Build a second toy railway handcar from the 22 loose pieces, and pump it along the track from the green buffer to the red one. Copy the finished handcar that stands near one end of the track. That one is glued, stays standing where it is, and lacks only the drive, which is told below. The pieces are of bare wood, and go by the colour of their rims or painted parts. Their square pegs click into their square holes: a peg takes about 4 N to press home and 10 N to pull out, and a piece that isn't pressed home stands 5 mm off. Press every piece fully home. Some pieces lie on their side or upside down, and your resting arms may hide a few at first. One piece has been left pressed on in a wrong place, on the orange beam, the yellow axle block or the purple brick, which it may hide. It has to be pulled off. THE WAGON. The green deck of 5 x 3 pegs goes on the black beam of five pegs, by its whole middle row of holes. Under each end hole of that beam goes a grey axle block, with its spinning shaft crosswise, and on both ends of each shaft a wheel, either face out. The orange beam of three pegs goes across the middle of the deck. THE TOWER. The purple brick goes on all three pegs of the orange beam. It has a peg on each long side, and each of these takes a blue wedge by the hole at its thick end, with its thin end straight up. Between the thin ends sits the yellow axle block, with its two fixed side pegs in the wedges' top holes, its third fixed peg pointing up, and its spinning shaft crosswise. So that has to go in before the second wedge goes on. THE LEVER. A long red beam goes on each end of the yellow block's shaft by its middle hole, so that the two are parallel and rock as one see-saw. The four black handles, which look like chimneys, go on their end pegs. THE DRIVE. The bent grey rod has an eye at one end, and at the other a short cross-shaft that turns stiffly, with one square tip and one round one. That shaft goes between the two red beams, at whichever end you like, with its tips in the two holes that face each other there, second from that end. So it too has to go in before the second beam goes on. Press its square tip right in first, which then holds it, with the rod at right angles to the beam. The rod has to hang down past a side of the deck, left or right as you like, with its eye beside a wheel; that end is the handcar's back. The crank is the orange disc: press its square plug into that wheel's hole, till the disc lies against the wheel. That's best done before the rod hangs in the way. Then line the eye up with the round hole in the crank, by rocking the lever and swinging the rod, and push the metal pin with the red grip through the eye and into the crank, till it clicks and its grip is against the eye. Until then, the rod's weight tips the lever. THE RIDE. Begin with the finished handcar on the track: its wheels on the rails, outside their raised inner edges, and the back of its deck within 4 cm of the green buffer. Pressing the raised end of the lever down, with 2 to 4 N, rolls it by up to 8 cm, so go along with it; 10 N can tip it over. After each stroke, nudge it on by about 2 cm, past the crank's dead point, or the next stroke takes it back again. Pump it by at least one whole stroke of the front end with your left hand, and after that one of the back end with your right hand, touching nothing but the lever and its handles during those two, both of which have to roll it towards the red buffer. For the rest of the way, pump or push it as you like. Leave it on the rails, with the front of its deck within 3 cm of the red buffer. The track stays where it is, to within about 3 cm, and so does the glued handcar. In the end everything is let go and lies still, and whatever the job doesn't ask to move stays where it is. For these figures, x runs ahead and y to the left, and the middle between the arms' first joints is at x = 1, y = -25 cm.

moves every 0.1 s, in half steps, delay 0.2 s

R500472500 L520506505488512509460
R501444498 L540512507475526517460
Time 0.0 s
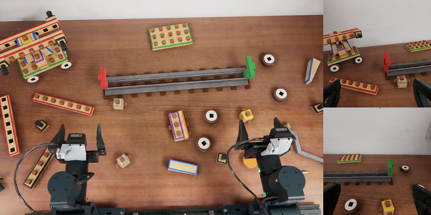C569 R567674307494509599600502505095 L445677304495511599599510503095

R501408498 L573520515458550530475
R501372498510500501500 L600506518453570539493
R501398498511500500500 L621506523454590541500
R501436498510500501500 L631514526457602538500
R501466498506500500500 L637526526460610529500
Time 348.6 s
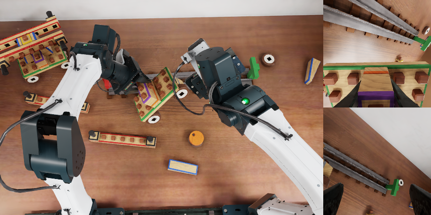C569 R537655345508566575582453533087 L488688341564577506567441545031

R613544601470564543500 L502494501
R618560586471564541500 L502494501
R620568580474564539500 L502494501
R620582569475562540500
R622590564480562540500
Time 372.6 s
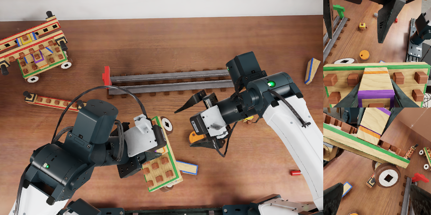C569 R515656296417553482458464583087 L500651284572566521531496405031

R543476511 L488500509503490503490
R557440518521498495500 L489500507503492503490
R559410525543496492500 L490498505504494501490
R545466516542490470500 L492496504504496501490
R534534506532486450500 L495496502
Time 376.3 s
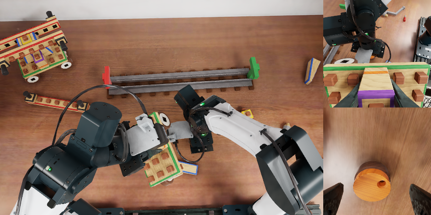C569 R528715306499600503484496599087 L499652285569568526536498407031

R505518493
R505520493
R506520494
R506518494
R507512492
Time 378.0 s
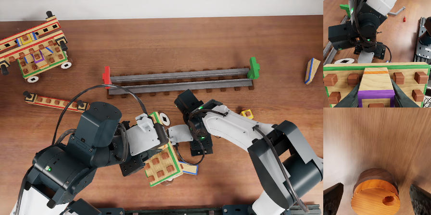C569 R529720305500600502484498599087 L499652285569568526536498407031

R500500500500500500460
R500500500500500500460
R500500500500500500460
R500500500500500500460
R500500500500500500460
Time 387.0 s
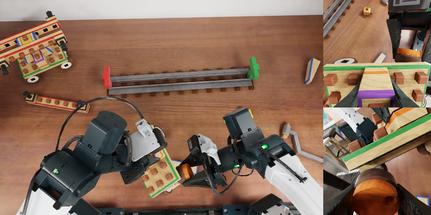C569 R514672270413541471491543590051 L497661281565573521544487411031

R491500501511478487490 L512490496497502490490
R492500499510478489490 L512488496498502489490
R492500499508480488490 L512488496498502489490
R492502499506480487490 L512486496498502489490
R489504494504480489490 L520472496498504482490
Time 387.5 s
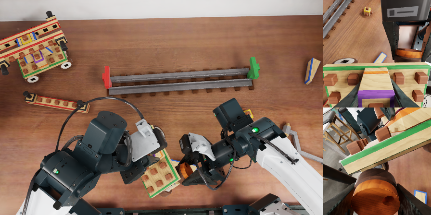C569 R514672270423552464485541590051 L497661281564574521544487411031

R488508492501482490490 L529462497498504476490
R490508492500486494490 L529460497498504474490
R496510494499492497490 L525458494496502475490
R494514492 L527452495497504473490
R494514492497496501490 L530448493497504471490
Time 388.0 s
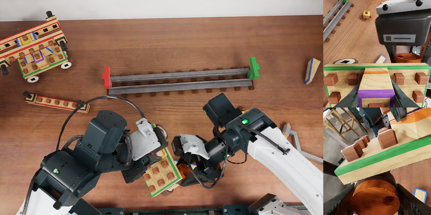C569 R513672270429557459481541589051 L498660282566572521543487411031

R495516490 L532444494498504470490
R496514488 L532444492498504470490
R496512488497496497490 L532444492496504469490
R496514486498500499490 L533446490496506469490
R498516487499504504490 L533446490496506469490
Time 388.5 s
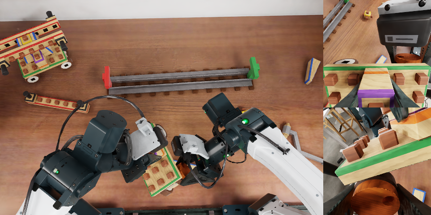C569 R512672270429558459481540590051 L498660282566572522544487411031

R500516487492500506490 L533446490496506469490
R501518485485494505490 L534446488496506469490
R498516489485488501490 L532446488494506468490
R497514490487486495490 L531446490495504471490
R496514492495492496490 L530446492495504471490
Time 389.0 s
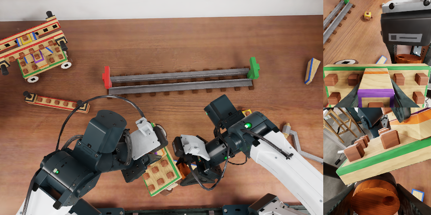C569 R512672270427555459481540590051 L498660282567571522543487411031

R496516492501498498490 L530446492497504471490
R499516491 L530446492498506470490
R500516487 L533446490498506470490
R498516487 L532446488495506471490
R498516487494496498490 L532448488495506471490
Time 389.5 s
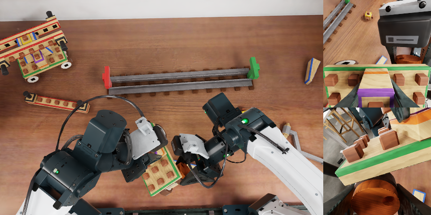C569 R512672270428557459481540590051 L498660283566571523544487411031

R498516487494496498490 L532448488495506471490
R498516487494496498490 L532448488495506471490
R498516487494496498490 L532448488495506471490
R498516487494496498490 L532448488495506471490
R498514489496496501490 L524462487495506477490
R499512491 L519472488495506483490
R499512491497498501490 L515480486495506485490
R498510493 L513484488496506488490
R498510493 L509490486494504492490
R500508494 L507494486494504494490
R499508496 L503500486493504495490
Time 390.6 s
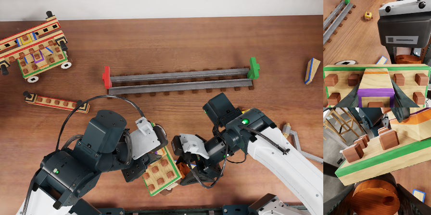C569 R512672270428557459481540590051 L498660283566571523544488411031

R499506496 L501504485494504498490
R499506497497500501490 L499508485494504500490
R499504497 L496510486493504502490
R501504498 L496510486493504502490
R501504498 L498510487496504501490
R500504500 L498510487496504501490
R500504500 L498510487496504501490
R501504498 L498510487496504501490
R501504498 L498510487494504500490
R501504498 L498510487496504501490
R500504500 L498510489496504501490
R501504503 L497508490
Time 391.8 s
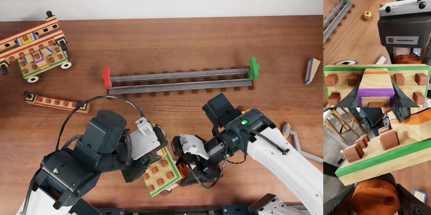C569 R512672270428556458480541589051 L498660282566572522544487411031

R501504503 L499510491
R501504503 L499510491
R501504503 L499510491
R501504503 L500508494
R501504503 L500508494
R501504503 L500508494
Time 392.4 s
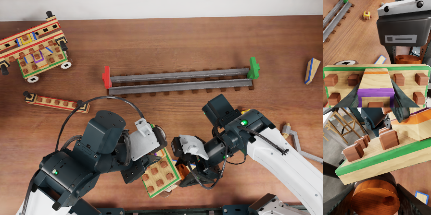C569 R512672269428555458479541589051 L498660282567571522543487411031

R501504503 L500508494
R501502504 L499506496
R502502505 L499504496
R502502505 L499504496
R501502504503502499528 L499504497
R501502504503502499528 L501504498
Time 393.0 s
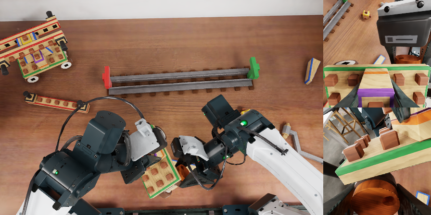C569 R512672269428555457479541589051 L498660281567571521543486411031

R502502505503500499522
R505500498 L502492513506496500490
R504500499 L501490515508496501490
L499492515508496501490
R518488510 L499492515506496502490
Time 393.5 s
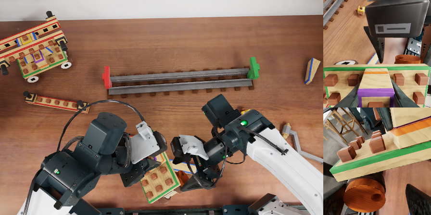C569 R512673270428555458479540589077 L498662279567572516540482410031

R534474518 L497494514506494502490
R560466542505508493500 L498494512504494501490
R579464559513514488500 L496494511504494501490
R591496568516534467500 L507484534493484508490
R596528565515550450500 L520472558483476511490
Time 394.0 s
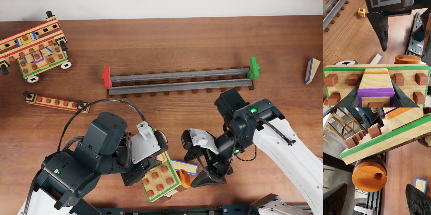C569 R522669274429559461491547588077 L498662280567572518541484410031

R599542556508566439500 L538464585477464517490
R604544549503582437500 L546472599472456520490
R606546543496594444500 L550488604471452524490
R607546539495600447500 L552492607475448523490
R603536534495600458500 L553510603479446524490
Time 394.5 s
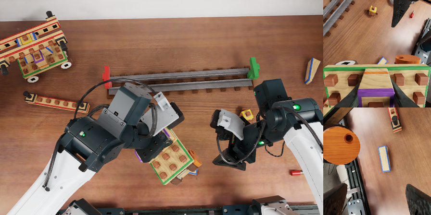C569 R541674288444583497542531585077 L507657295554582516557477421031

R598528530497598465500 L554524599481446525490
R586520521498588474500 L552540594483446524490
R573514515501578479500 L549550589485446524490
R547510504500552487500 L546562582489448526490
R526508498498532493500 L545568577491450526490
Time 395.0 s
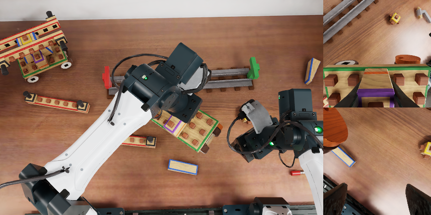C569 R559678296471593525587514547077 L522663315535592516580479444031

R510508495499516497500 L540578569495452526490
R504506495498508499500 L537586564497452527490
R499506496 L530594555500454525490
R499504496 L527598550502456526490
R499504496 L513598536505464523490
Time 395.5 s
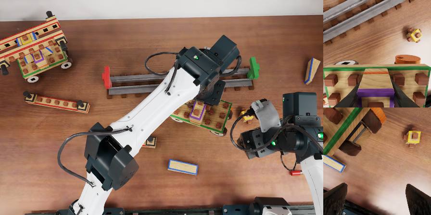C569 R562679296478594527593511536077 L534681328517597516594489467031

L503592529506470519490
L490570518506480513490
L477562507504486514490
L471550498499490515490
L472528496499492515490
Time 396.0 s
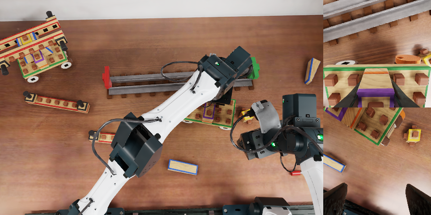C569 R562679296478594527593512535077 L540697333510598520598494481031

L477514500500494511490
L476512502502496511490
L477512500502496511490
L477512500502496511490
L479510499500496511490
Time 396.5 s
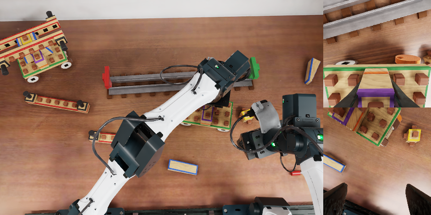C569 R562679296478594527593512535077 L539699333508598519598496482031

L484510499500496506490
L488508498
L493506495
L498506495
L499506496
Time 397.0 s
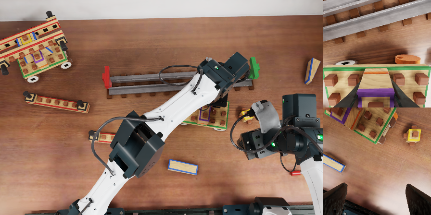C569 R562679296478594527593512535077 L537700333504598521599500483031

L499506496
L499506496
L499506496
R498500499500500500481 L499506496496500501528
R500500500500500500481 L501506496496500501528
R500500500500500500490 L501506496497502501522
L504504501
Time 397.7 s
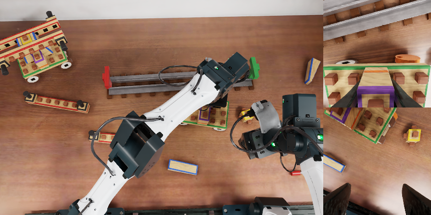C569 R562679296478594528593512535059 L536700333503598520599500484057

L503504503
L501504503
R518500521503512499500 L501484498
R538500543504524495500 L499466496
R582504562503548491500 L504444495
R618504575500566487500 L510428497504502495500
R632506597507566486500 L513444500506502494500
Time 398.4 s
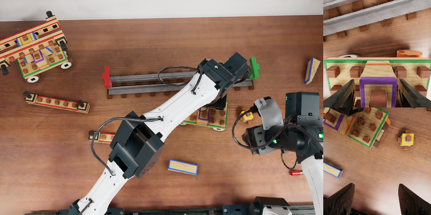C569 R567680301482593532596509526058 L534697331501598517599502484057

R629506615515558486500 L514468503506502494500
R624516619519548488500 L510484501
R622522617520542490500 L508484501
R624530613520538490500 L508484501
R625536609522536491500 L508484501
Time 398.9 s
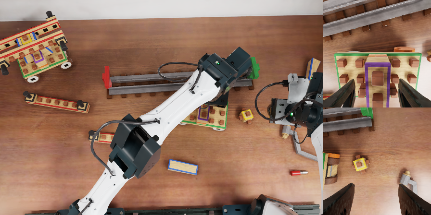C569 R591686324503589546600501490058 L535692331502598518599501484057

R628544602522534491500 L508484503
R630550594522532491500 L505484504
R628558583522530491500 L505484504
R626562576522528491500 L503486503
R605562564515524493500 L503488503
